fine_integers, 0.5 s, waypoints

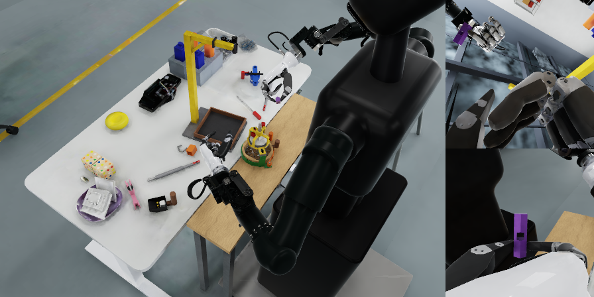R 278 -21 285, -66 67 -35, 75 64 -19, 14, tips -15 127 190, -16 169 200, -26 128 150, -48 134 143, -69 139 137. L 360 169 233, 37 -86 35, 85 15 -51, 59, tips 57 116 194, 59 196 201, 60 135 146, 80 139 136, 101 145 128. Camera -145 775 1143, 40 -48 -78, -77 -64 0
27798,-2132,28481,-9307,-17073,-3926,1363,-1463,12653,19016,-1642,16856,19951,-2630,12755,14972,-4773,13387,14346,-6882,13925,13731,36019,16899,23319,4002,12981,-15001,5921,5742,11609,19359,5892,19591,20143,5975,13537,14610,7971,13928,13622,10060,14465,12829

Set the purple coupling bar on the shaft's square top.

28783,-826,25978,-6305,-22870,-3221,0,-1464,12637,19021,-1642,16851,19950,-2630,12755,14971,-4773,13387,14346,-6882,13925,13731,36019,16899,23316,3994,12984,-15000,6488,5744,11646,19358,5897,19559,20146,5975,13537,14610,7971,13928,13622,10060,14465,12829
